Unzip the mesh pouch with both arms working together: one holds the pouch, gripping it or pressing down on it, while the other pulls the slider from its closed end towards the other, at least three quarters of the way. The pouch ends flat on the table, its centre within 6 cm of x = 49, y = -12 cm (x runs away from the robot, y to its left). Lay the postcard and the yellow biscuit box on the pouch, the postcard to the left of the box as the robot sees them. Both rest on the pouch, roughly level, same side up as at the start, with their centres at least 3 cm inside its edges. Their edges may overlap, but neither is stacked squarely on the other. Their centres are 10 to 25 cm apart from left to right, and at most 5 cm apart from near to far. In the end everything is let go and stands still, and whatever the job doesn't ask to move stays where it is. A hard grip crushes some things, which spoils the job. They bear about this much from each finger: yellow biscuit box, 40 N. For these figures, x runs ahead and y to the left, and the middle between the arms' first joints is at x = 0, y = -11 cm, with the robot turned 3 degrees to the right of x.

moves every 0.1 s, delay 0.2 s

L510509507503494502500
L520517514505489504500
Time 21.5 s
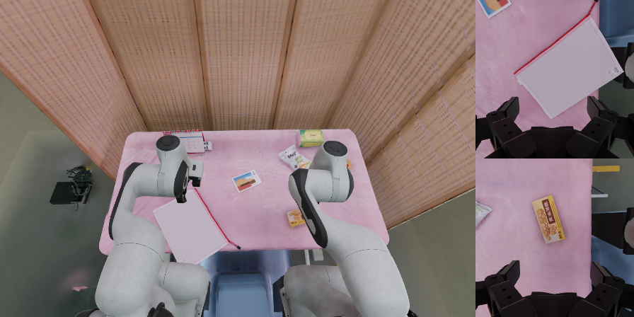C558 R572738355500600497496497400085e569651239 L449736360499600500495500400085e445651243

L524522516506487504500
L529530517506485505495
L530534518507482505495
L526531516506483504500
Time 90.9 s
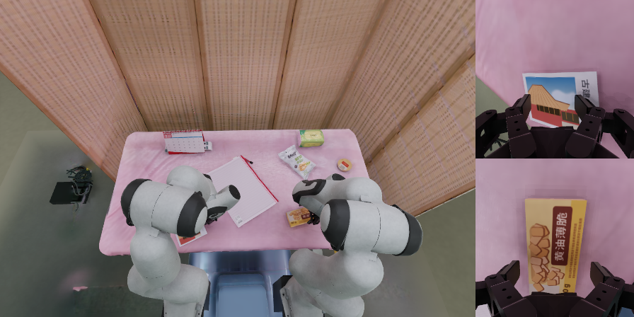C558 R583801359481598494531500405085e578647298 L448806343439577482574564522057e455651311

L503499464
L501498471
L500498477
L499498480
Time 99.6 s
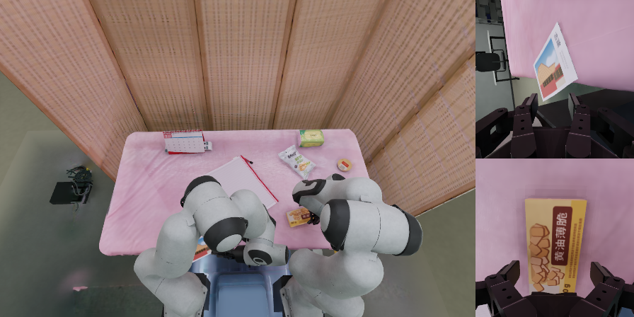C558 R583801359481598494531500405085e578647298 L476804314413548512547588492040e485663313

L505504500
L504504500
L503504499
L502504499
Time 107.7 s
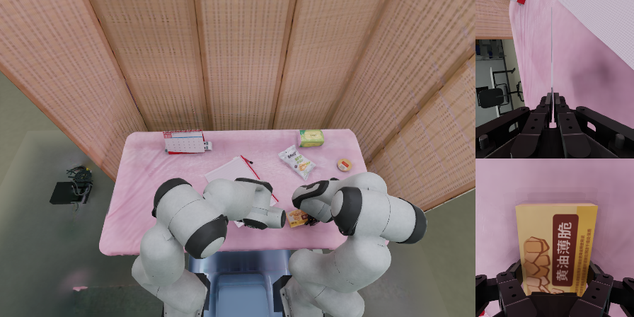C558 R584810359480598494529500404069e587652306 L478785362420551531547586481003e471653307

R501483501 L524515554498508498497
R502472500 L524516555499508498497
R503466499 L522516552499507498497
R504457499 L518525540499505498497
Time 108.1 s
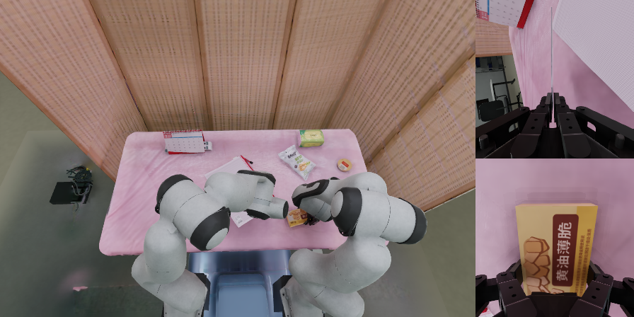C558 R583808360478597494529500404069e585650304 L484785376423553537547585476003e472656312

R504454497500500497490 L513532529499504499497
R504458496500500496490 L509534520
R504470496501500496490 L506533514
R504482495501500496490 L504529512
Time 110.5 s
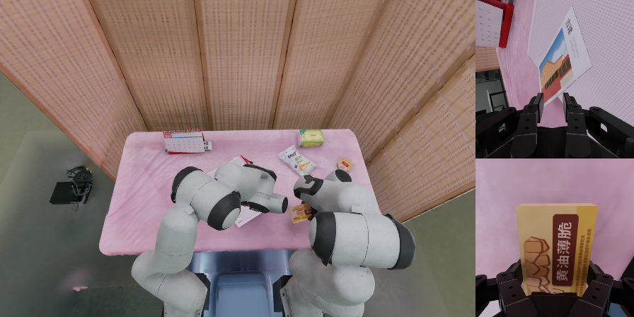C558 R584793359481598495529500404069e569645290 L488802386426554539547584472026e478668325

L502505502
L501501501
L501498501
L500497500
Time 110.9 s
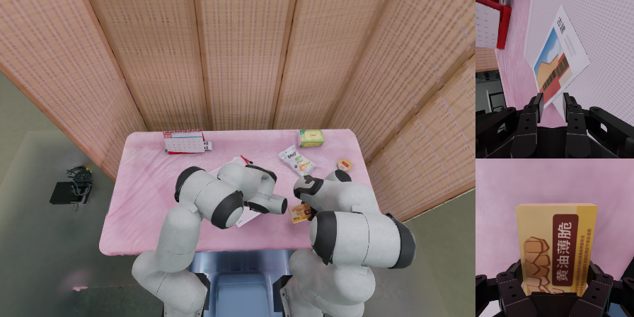C558 R584793359481598494529500404069e570645290 L488805387426554540547584473026e480670327

R501499502 L499497500
R501499502 L499497499
R501499502 L499498499
L499498499
L499498499
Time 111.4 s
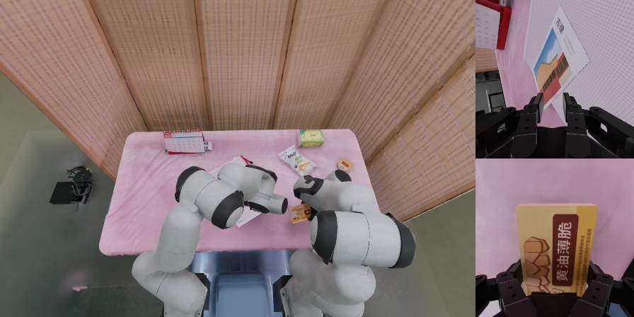C558 R584793360481598495528500404069e570645290 L489805387426554540547584474026e480670327

L499498499
L499498499
L499498499
L498498499
L498498499
L498499498
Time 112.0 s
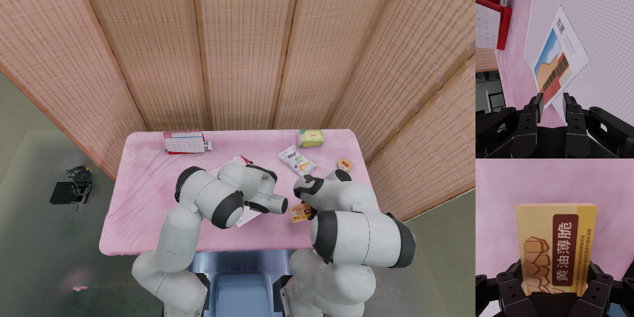C558 R584793360481598495528500404069e570645290 L489804387426554540547584474026e480670327

L498499498
L498500498
hold
hold
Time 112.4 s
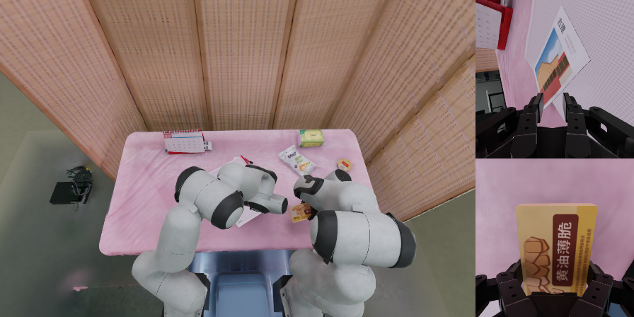C558 R584793360481598495529500404069e570645290 L488804387426554540547584474026e480669326

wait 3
L511499494
L522498488
L532495481
L539492478
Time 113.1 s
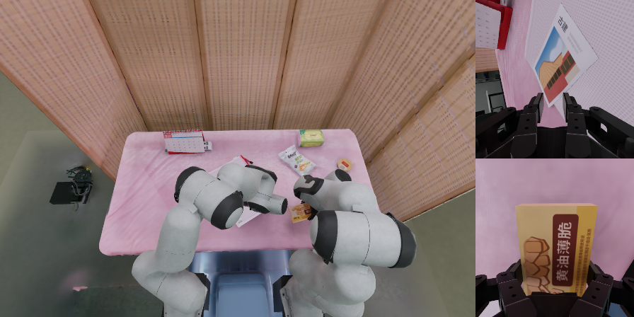C558 R584793360481598495529500404069e570645290 L489804386426554540547584473026e480669326

L534477481
L527464486
L519455491
L497459495499499500500
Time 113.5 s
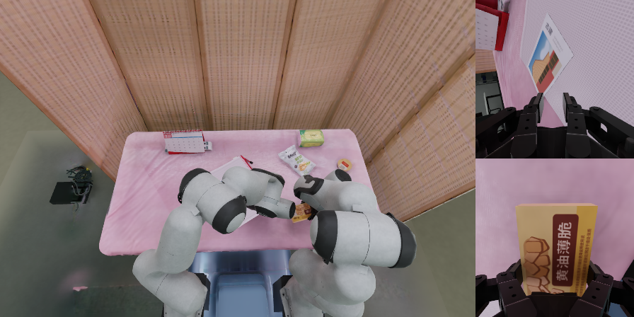C558 R584793360481598494529500404069e570645290 L499801381428555541548583473026e482667322

L477466497497499498500
L459475495495499497500
L462486493495499498500
R492500505500495500490 L459488492495499497500
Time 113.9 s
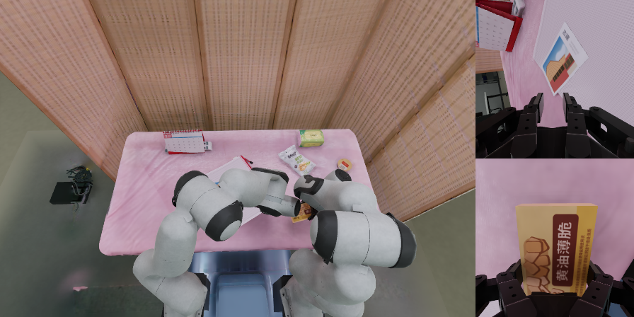C558 R584793360481598494529500404069e570645290 L498790381428556541550583473026e478661317

R484500510500490500490 L460487493495500496500
R475500515500485501490 L457485493495500495500
R477501513500487501490 L467487495496501496500
R474501514500486501490 L465485496496501496500
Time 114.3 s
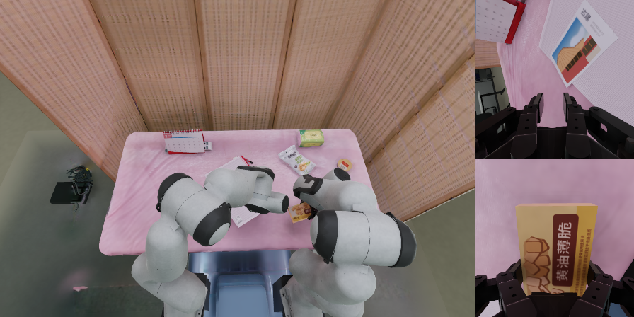C558 R582793361482598493534499406069e570645291 L486788379430561538554579471026e470655311

R474502515500485501490 L463484496496501495500
R471502517501483501490 L458483496496501495500
R476502514501487501490 L466485497497501496500
R474502514501486501490 L464484498497502496500
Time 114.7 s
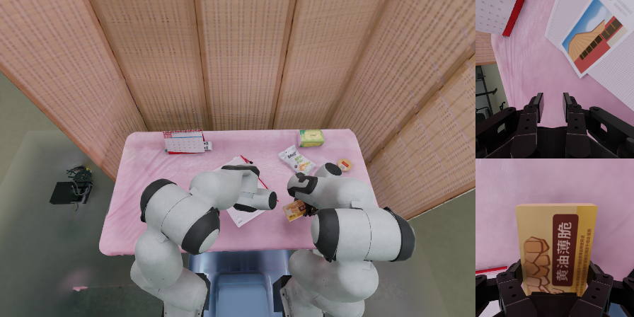C558 R575793365483598490547499412069e571645294 L475785378433566535558575469026e463650304

R474502515500484501490 L463484498497502496500
R470502517500482501490 L458483498497502496500
R475502514500486501490 L467486499498502497500
R473502514500486502490 L465484499498502496500
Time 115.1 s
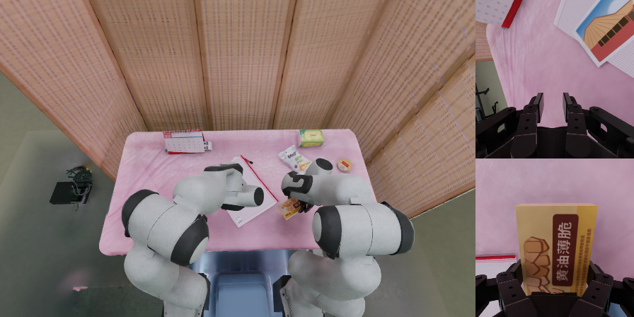C558 R569793369485598488559499419069e573646296 L464781377437570533562571467026e457646296

R472502514500486502490 L464484499497503496500
R469502517500483502490 L458482499497502495500
R474501514501487502490 L466485499498502497500
R472502514500486502490 L464484499498502497500
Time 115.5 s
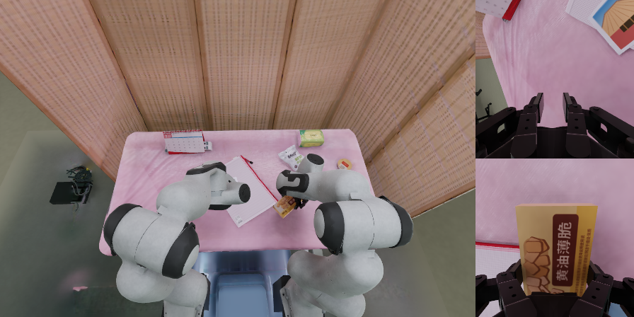C558 R563793372487598485569499428069e574647300 L454778376441574531565567465026e451644288

R472502514500485501490 L463484499497502497500
R469502516500482501490 L458483499497502496500
R473501514500486502490 L466486500498502497500
R471501514500486502490 L464485500498502497500
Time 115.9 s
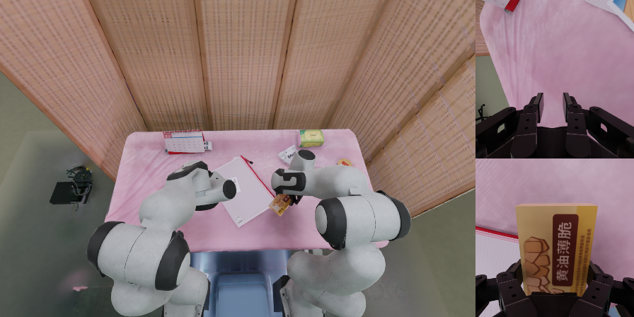C558 R557793376489598484579499438069e576649304 L443774375444578529569563463026e447643280

R470501515500485502490 L462484499497502496500
R467501517500483502490 L457483499497502496500
R471501513500486502490 L465486500497501497500
R470502514500485502490 L463486499497501497500
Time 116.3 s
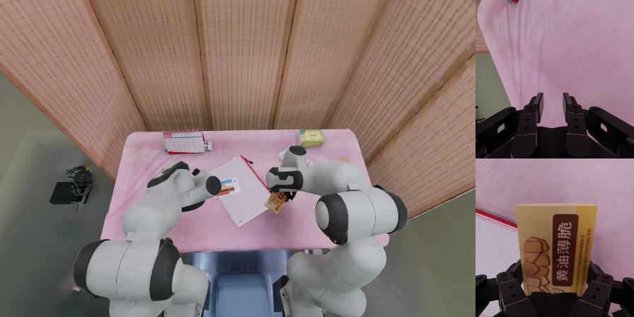C558 R551793380491598483586498449069e577651308 L432771375448581528571559462026e443643273

R469502514500484502490 L463486498497501496500
R467502516499482502490 L458485498496501495500
R471501513499485503490 L466488498497501496500
R470501514499485503490 L464487498497501496500
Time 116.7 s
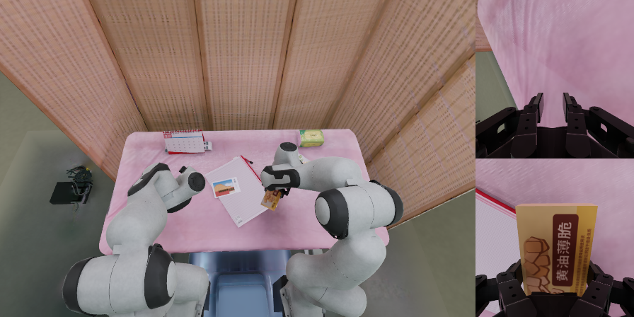C558 R545794384494598482592498461069e577653312 L421767374452584527574555460026e441644267

R469501515500483503490 L463486498496501496500
R466501517500481502490 L458485498495500495500
R470501513500485502490 L466487499496500496500
R469501513499484503490 L462485502497500496500
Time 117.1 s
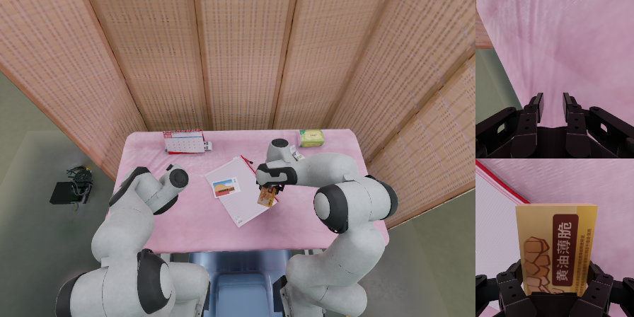C558 R539794388497598481597498474069e577656317 L411764373457587524576550458026e439645262

R469502514499483503490 L460485503496501496500
R467502516499481503490 L454483503495501496500
R471502513499485503490 L462486504496500497500
R468510514499484503490 L474490504
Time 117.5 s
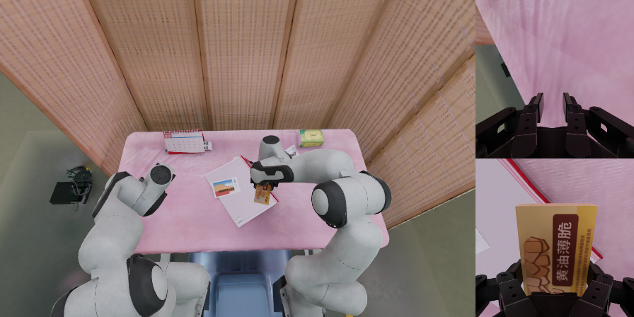C558 R533794391500598480599498487069e577659322 L401761372462590523579544457026e437646259

R466517515499483502490 L486494503
R471516512499486502490 L493497503e495500504
R472521511499488503490 L494498502
R476522509499490503490 L494498503
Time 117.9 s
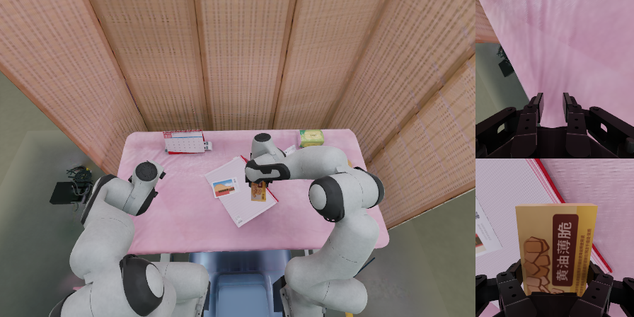C558 R526797395502598480600498500069e576663327 L396759372463590522580543457026e436646258

R479522509500490502490 L494497502
R481519508500491502490 L495498502
R483516506500493503490 L497499501
R484513504500495503490
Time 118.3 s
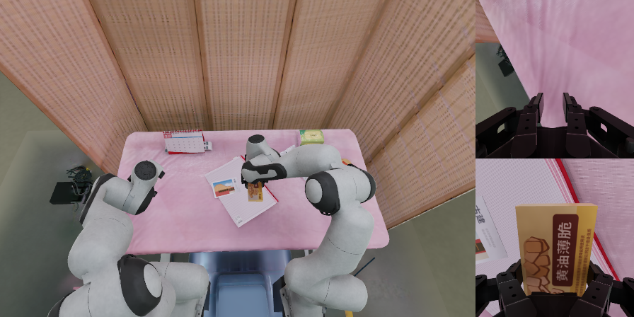C558 R523803397504598480600498507069e575668333 L395758372463590521579543456026e435646258

R486511503501496503490 L500502500
R487509503501496503490 L500502500
R487509503501496503490
R486509503502497503490
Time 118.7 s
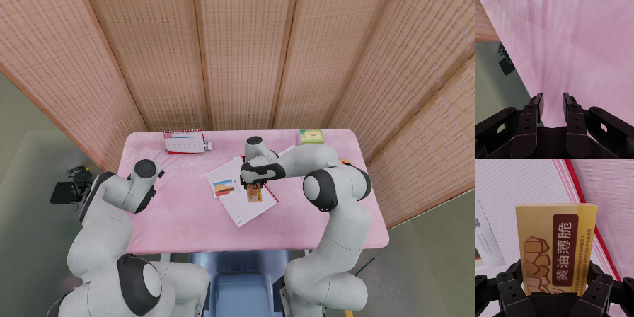C558 R523807397504598478600498508069e575671336 L394758372463591520579543456026e435646259

R486508504502497503490
R485506503502497503490
R485505503502497503490
R485505503502497503490
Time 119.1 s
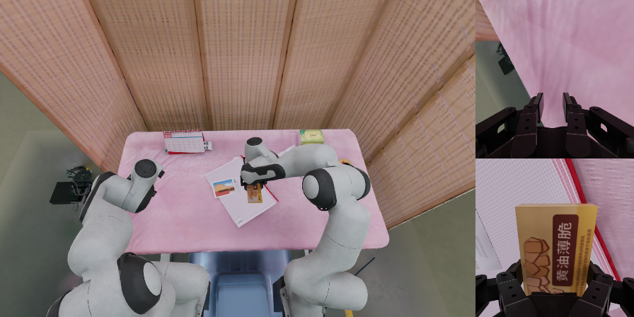C558 R523809397504597478600498509069e575672337 L394758372463591520579542456026e435646259

R485505503502497503490
R485505503502497503490
R487504502501498503490
R489504501501498503490
R491504500
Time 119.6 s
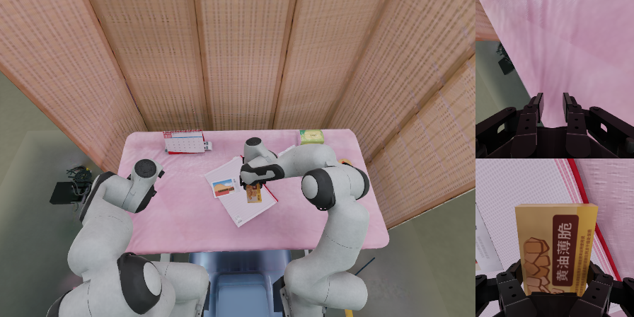C558 R521809398504598479599498510069e574673337 L394758372463591520579542456026e435646259

R493504499
R493504499
R494503499
R494503499500500502516
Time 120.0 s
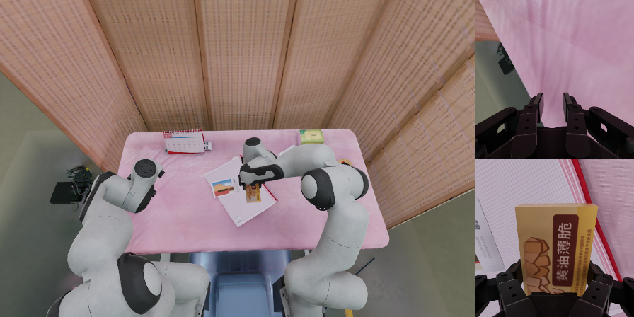C558 R521809398504598480599499511069e574673337 L394758372463591520579542456026e435646259

R494503499500500502516
R494503499500500502516
R496502499500500501508
hold
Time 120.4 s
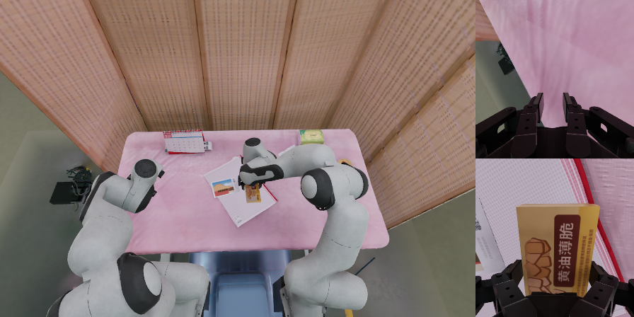C558 R519810397502598480599500512085e574673338 L394758372463591520579542456026e435646259

R500496501
R501496501
R501496500
R501497499
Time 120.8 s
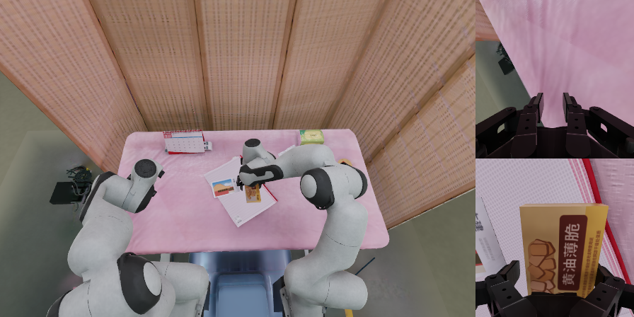C558 R519811398502598480599501511085e574674338 L394758372463591520579542456026e435646259

R501497498
R501497498
R502477498
R502457498
R512444492
R523439485
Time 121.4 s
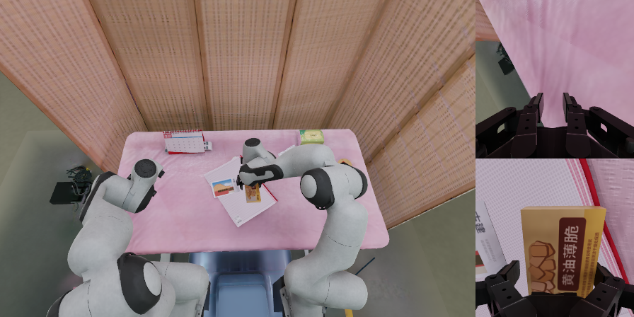C558 R518808399502598480599501511085e574672336 L394758372463591520579542456026e435646259

R536447477
R545459471
R544470468
R543475467
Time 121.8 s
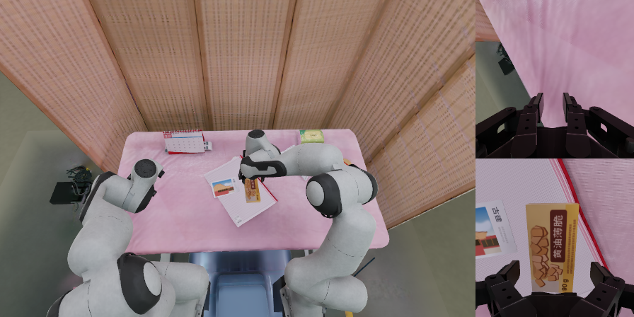C558 R524792398501598482599501511085e576663327 L394758372463591520579542456026e435646259

R542476467
R538476469
R540475469
R539474469
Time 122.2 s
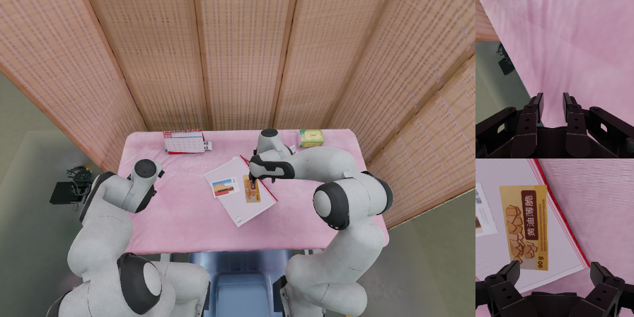C558 R536786393501598481599502511085e577655317 L394758372463591520579542456026e435646259

R537476470
R528482474
R524485476
R520487478
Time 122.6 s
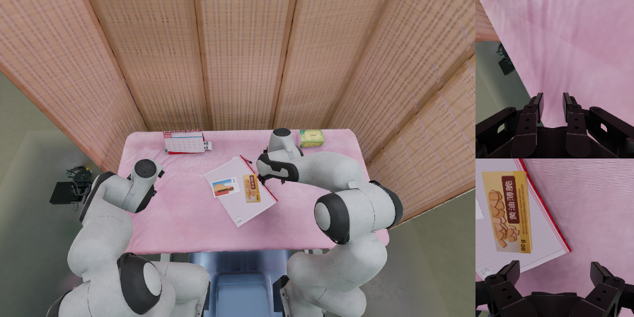C558 R546779389500598481599502511085e575650307 L394758372463591520579542456026e435646259

R519489479
R518490481
R516492482
R513493483
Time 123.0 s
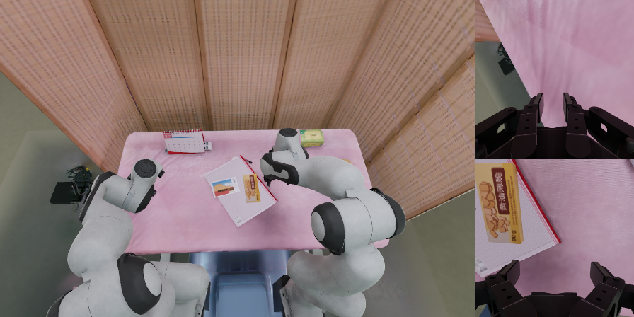C558 R551775386501598482599501511085e571648301 L394758372463591520579542456026e435646259

R512494484
R511495485
R511495485
R510496486
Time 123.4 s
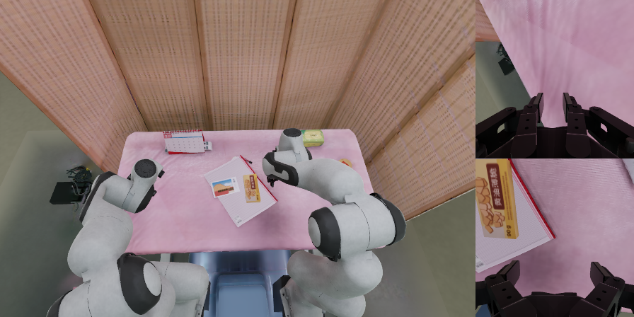C558 R554773385502598482599501512085e569646297 L394758372463591520579542456026e435646259

R509498487
R507499488
R505500489
R505501489
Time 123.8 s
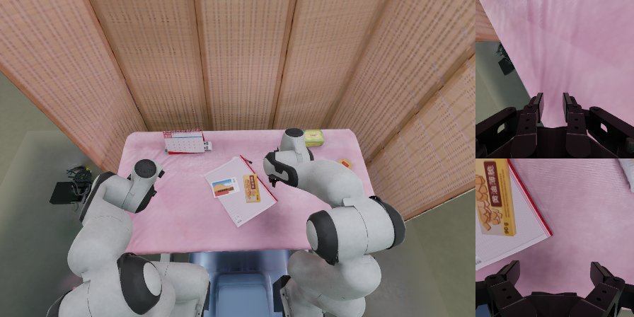C558 R556772384502598482599500512085e568646295 L394758372463591520579542456026e435646259

R504501490
R504501490
R504500491
R503500494
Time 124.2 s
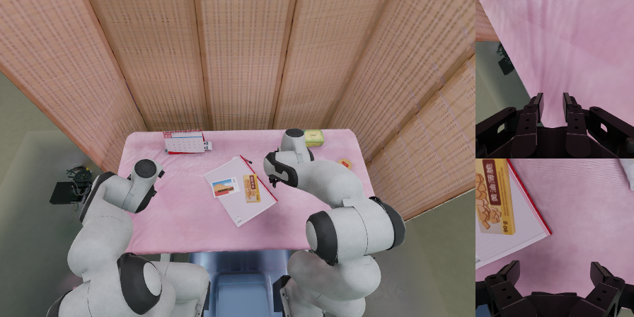C558 R556772383502598481599500512085e568646295 L394758372463591520579542456026e435646259

R501500497
hold
R498500500
R498500501
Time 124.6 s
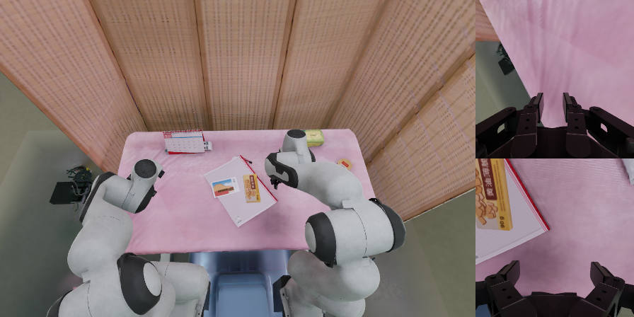C558 R557772381502598480599500511085e567646294 L394758372463591520579542456026e435646259

hold
hold
hold
hold
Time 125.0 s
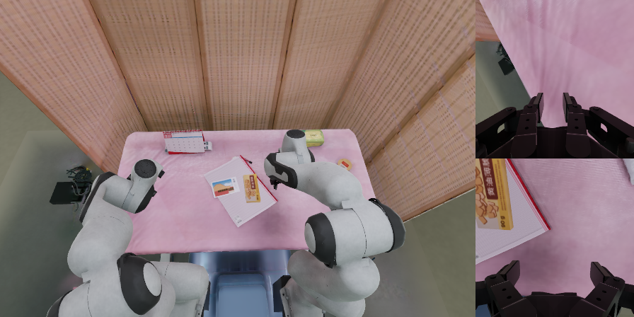C558 R557772381502598480599500512085e567646294 L394758372463591520579542456026e435646259

hold
hold
hold
hold
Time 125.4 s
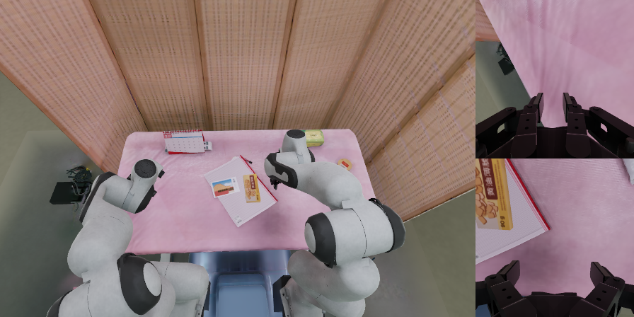C558 R557772381502598480599500512085e567646294 L394758372463591520579542456026e435646259

hold
hold
hold
hold
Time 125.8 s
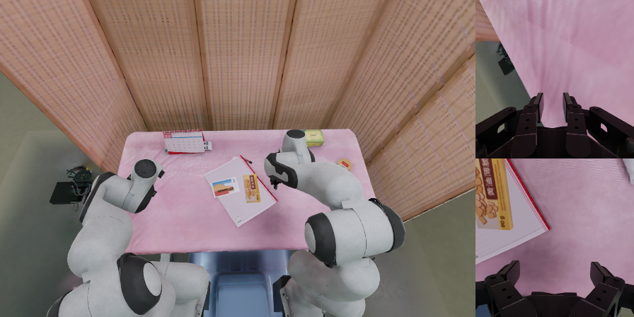C558 R557772381502598480599500512085e567646294 L394758372463591520579542456026e435646259

hold
hold
hold
hold
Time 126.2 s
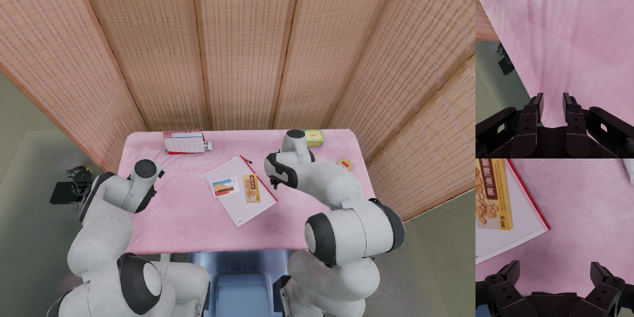C558 R557772381502598480599500512085e567646294 L394758372463591520579542456026e435646259

done
